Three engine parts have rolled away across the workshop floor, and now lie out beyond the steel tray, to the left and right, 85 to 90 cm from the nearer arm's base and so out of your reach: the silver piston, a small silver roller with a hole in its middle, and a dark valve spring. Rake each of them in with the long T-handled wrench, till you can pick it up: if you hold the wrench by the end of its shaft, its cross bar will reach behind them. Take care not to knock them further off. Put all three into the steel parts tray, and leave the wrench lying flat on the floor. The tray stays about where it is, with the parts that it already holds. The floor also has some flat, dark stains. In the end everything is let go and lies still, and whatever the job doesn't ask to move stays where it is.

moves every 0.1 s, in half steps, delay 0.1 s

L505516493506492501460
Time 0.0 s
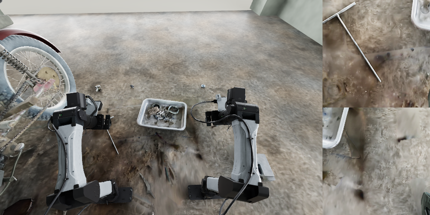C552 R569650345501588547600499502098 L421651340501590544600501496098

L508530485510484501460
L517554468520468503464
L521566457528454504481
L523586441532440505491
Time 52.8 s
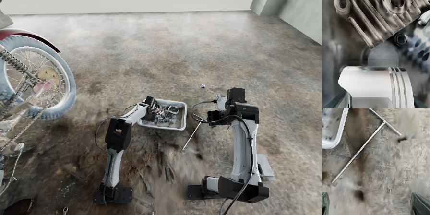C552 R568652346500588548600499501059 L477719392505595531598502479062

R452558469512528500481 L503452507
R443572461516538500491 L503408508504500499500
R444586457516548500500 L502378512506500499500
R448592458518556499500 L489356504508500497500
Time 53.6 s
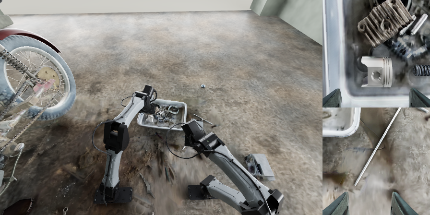C552 R541681332517580557597495477040 L472692390505594534598502481063

R457582479539570496500 L351414415516486498500
R462584486541564496500 L354438406512488500500
R469588491541558498500 L361450403510490499500
R486584502536546501500 L372452408510492497500
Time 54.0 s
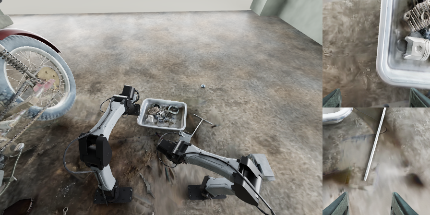C552 R531698327539572558587491452040 L447680377500591543600504493063

R495580509532536503500 L382454412512496498500
R508566515524524502500 L404462423510498497500
R514558516516514498500 L423470432508502497500
R518540513513506496500 L449480446505504497500
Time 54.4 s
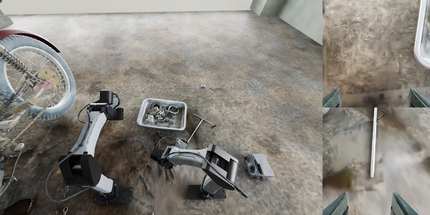C552 R528712328545567559580500440040 L428672366496587549600504501063

R523528511509504493500 L465490452503506496500
R523514509507502491500 L485498463501506496500
R519506507505502491500 L496502469499506496500
R516500504505500491500 L504502474499506496500
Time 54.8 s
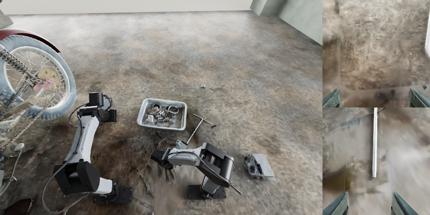C552 R529716329545567559579501439040 L423671363496586550600504501063

R516500504505500493500 L503504476499506496500
R516498504505500493500 L502504476
R516498504505500493500 L502502476
R512498504505500493500 L503498482
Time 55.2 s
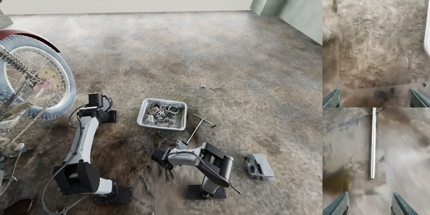C552 R530716329546565560579501439040 L423671362497587550600503500063

R508498503 L503498490
R504500503 L501502494
L500504498
hold
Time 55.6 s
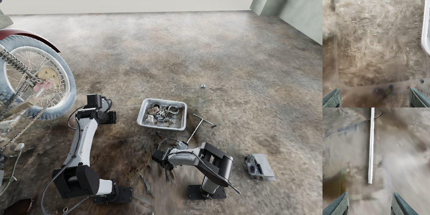C552 R531715330547563561579500439040 L423671360499587550600502498063

hold
hold
R510508516498502502500
R521516533498504500500
R534520543496502497500
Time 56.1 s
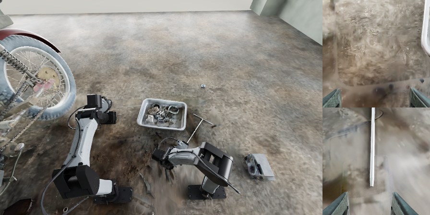C552 R532717333547564561577504436040 L423671360499587550600502498063

R538522546495500493500
R532524533493496491500
R521524519492492489500
R509528505492492489500
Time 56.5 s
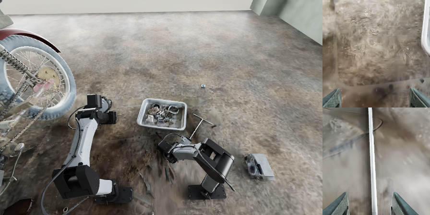C552 R537721340549564560575504434040 L423671360499587550600502498063

R504528501493492491500
R500518498495494495500
R502508498497496495500
R501508496494498497500
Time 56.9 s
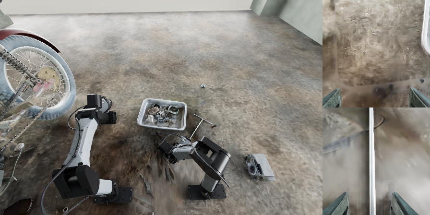C552 R538723340549563560577502436040 L423671360499587550600502498063

R501508496494498499500
R499508494494498499500
R499508494494498499500
R499508496494498501500
R499508496494498501500
R499508494494498499500
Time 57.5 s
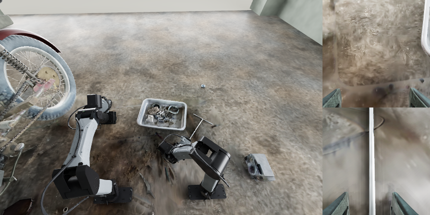C552 R538723340550562561577501436040 L423671360499587550600502498063

R498504498498500500460
R500498502500500500460
R498498502500500502485
R498498500500500502494
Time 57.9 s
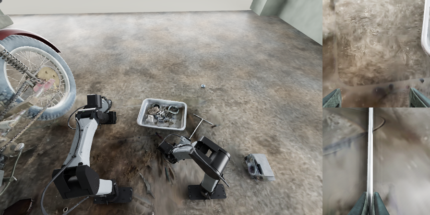C552 R538723341550562561577501436007 L423671360499587550600502498063

R498498500500500502494
R498498500500500502494
R498478502504500501494
R498456502507500497494
R497414504513500494494
R489376517523500495494
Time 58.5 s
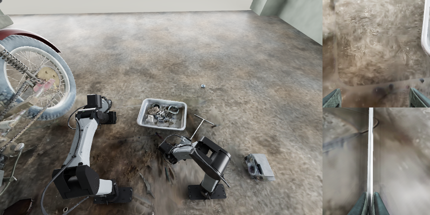C552 R541721337554561557577491437007 L423671360499587550600502498063

R488356551536498501494
R496350580544494502494
R528376609539488496494
R558402630532486489494
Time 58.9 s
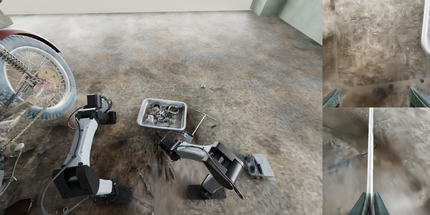C552 R540707346549559565578504437007 L423671360499587550600502498063

R584436628516480476494
R597470613499476467494
R586486614492470471494
R575498620489468476494
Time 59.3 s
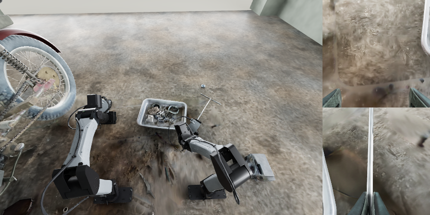C552 R556702368547549573581509442007 L423671360499587550600502498063

R569500625490466482494
R560482644501466490494
R555458660511466494494
R555450664515468496494
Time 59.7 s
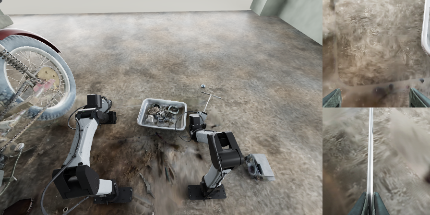C552 R571710386541555573588499452007 L423671360499587550600502498063

R557452662517468496494
R559450662518470499494
R561448663520470499494
R561444663520472499494
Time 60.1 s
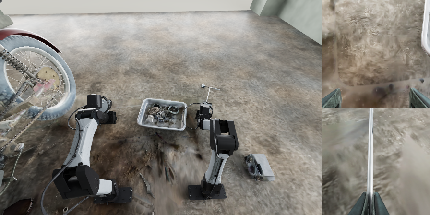C552 R584713408531555577593500463007 L423671360499587550600502498063

R560444656518472499494
R559444652518472499494
R550438639521476497494
R542434627523478495494
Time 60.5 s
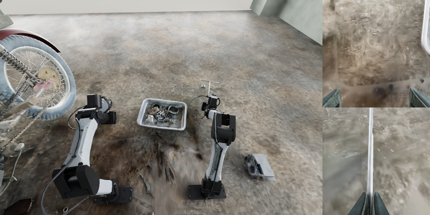C552 R596716429522556579596501472007 L423671360499587550600502498063

R527430607521482495494
R517428593521486495494
R507432566517490494494
R500438544515494496494
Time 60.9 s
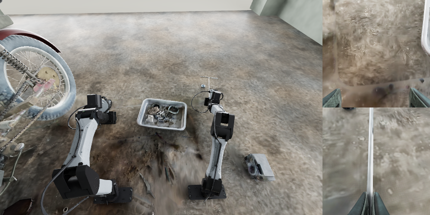C552 R600718441517556581598501479007 L423671360499587550600502498063

R494454513510496497494
R491466495506498499494
R488474484504498501494
R488468482504500501494
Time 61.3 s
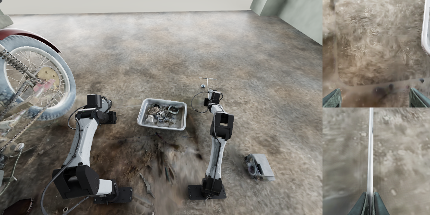C552 R600723438516560578598500480007 L423671360499587550600502498063

R492442497510500499494
R493440503510500499494
R495440509510500499494
R497440510510500499494
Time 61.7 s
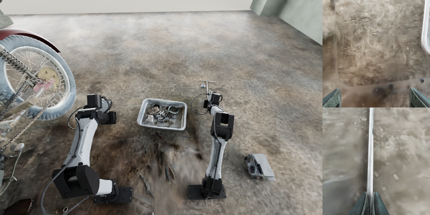C552 R599723437516560578598500480007 L423671360499587550600502498063

R497440510510500499494
R497440510510500499494
R497442510510500499494
R497444510512500500494
R498448512512500500494
R500458512510500499494
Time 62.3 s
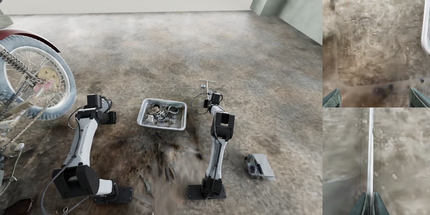C552 R599720437516560579598500480007 L423671360499587550600502498063

R501472510508500499494
R501486508
R501492506
R501494504
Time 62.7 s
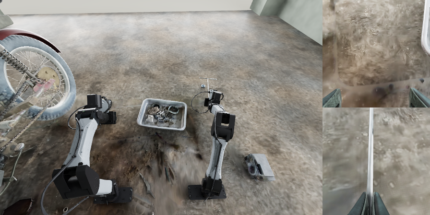C552 R599717437516558580598500480007 L423671360499587550600502498063

R501496504
R501496504
R501496504
R499496504
R499496504
R502496502
R502496502
R502498502
R500496502
hold
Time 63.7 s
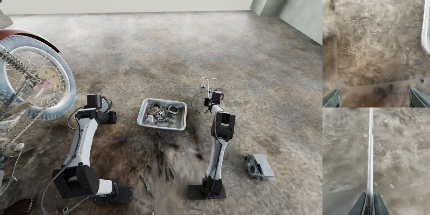C552 R599716438516557581598501480007 L423671360499587550600502498063

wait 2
R503510492494500501494
R504522484487502504494
R502532476483500506494
R498538473481500505494
R493530463483500504494
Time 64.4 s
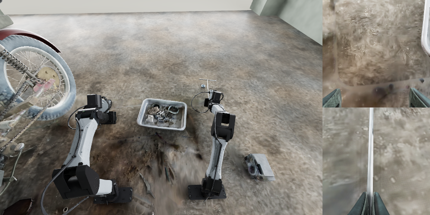C552 R599719436515562577598501480007 L423671360499587550600502498063

R489520452483500504494
R485512437483502504494
R481510424483502504494
R482510418484502502494
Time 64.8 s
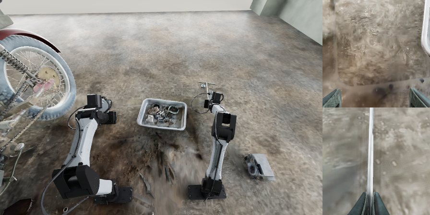C552 R597718430514566574598502480007 L423671360499587550600502498063

R484512413484502502494
R486514405484502502494
R485514399484500502494
R483514394484500502494
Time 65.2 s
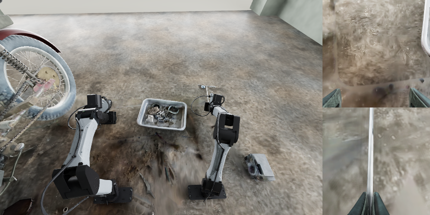C552 R594715417513569571598502480007 L423671360499587550600502498063

R484516390484500502494
R486518389484500502494
R486520387482500501494
R484524387482500501494
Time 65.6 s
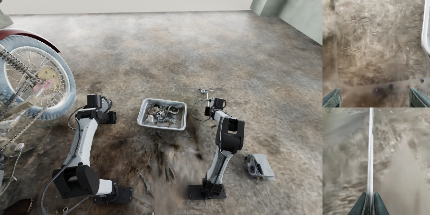C552 R591711403513572568598502479007 L423671360499587550600502498063

R483528384482498501494
R481536380482498501494
R482540378482498501494
R482542378482498501494
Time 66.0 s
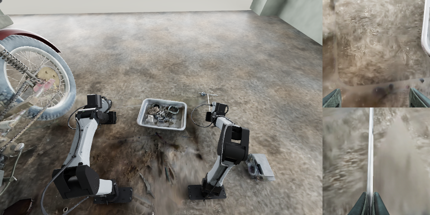C552 R589708388514573567597502478007 L423671360499587550600502498063

R479544380482496501494
R480544390482496501494
R481544396484496502494
R482546404484496502494
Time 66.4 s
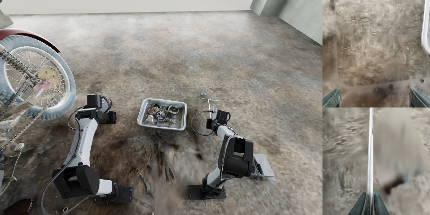C552 R587707374514574566597501477007 L423671360499587550600502498063

R481548408484496502494
R488552430488496502494
R495556449490496501494
R510570471498496500494
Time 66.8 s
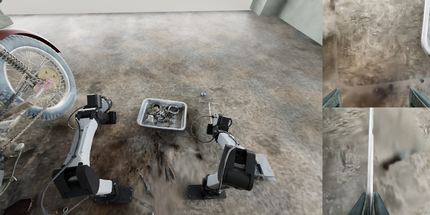C552 R587708367515573567597501477007 L423671360499587550600502498063

R521580483504496499494
R529596482502494500494
R527620470491494505494
R516622460485492506494
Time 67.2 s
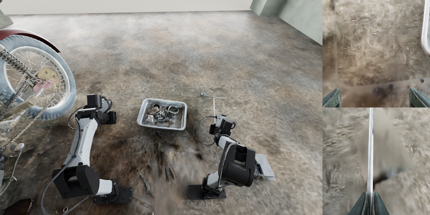C552 R595710371519560578597501476007 L423671360499587550600502498063

R506608460485492506494
R491586462483492508494
R481576463481492507494
R477570464481494507494
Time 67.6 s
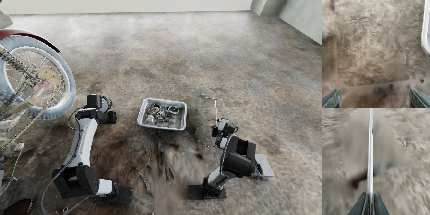C552 R598714370518559579597501477007 L423671360499587550600502498063

R479568463481494507494
R479570463481494507494
R481568463481496507494
R484558469483496506494
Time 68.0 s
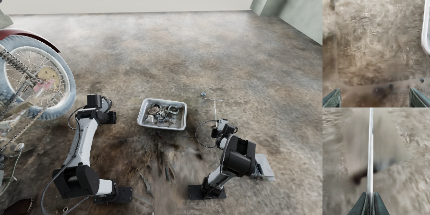C552 R596719368516562576598501478007 L423671360499587550600502498063

R492530483492498503494
R494518489493498503494
R494518489493500503494
R494516489
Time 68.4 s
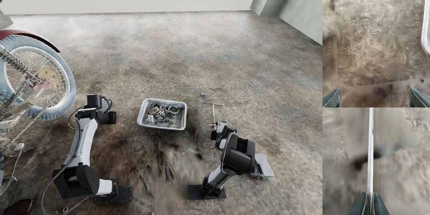C552 R596721367515564576598501479007 L423671360499587550600502498063

R494516489
R493516491
R495514491
R495514491
R495514491
R495514491
R497512492
R499508494
R501506496
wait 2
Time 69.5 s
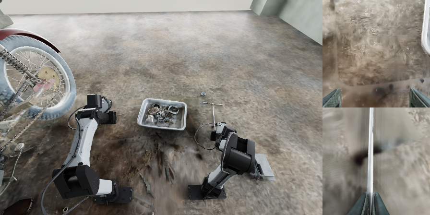C552 R596722366515565575598502479007 L423671360499587550600502498063

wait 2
R501476506506500499494
R503456510510500497494
R504430545515500496494
R506408582521500495494
R514402636525500494494
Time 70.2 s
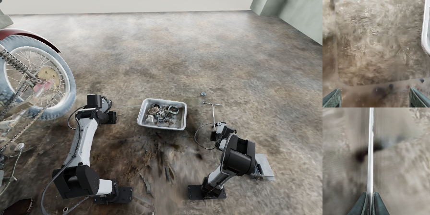C552 R595721367514567572598502479007 L423671360499587550600502498063

R517400674529500494494
R524396698531502492494
R525388700534506491494
R526384692534506491494
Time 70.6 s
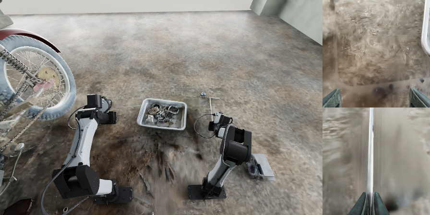C552 R595719389512567573598503481007 L423671360499587550600502498063

R526384684534506491494
R525388661534506491494
R523390645532506489494
R519396618530506488494
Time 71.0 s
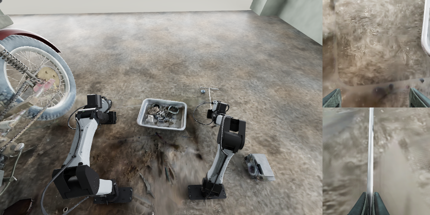C552 R597716410513566574598502481007 L423671360499587550600502498063

R517400602530504488494
R512412567525504492494
R507424537521504493494
R500438512517504494494
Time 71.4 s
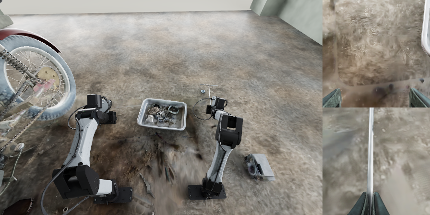C552 R598717416514566574598501480007 L423671360499587550600502498063

R493450495515504496494
R492452489515502496494
R494434499519502495494
R495430507517502494494
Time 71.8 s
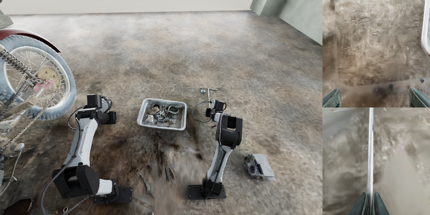C552 R597721411514568572598501480007 L423671360499587550600502498063

R498430516517502494494
R501428520519502495494
R501428520519502495494
R501430520517502494494
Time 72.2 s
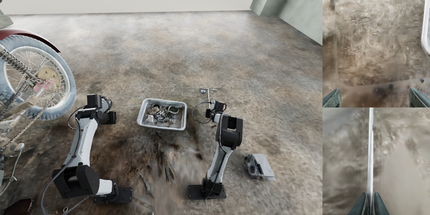C552 R596721410514568572598501480007 L423671360499587550600502498063

R501430522517502494494
R501430522517502494494
R503434523517500496494
R505444521517500496494
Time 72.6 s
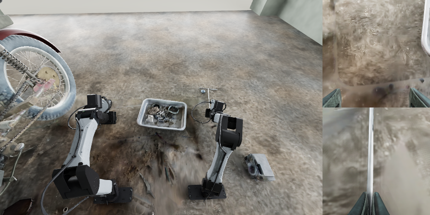C552 R596718410515567573598500480007 L423671360499587550600502498063

R506462517512500498494
R504480511506500499494
R503494507
R503494507
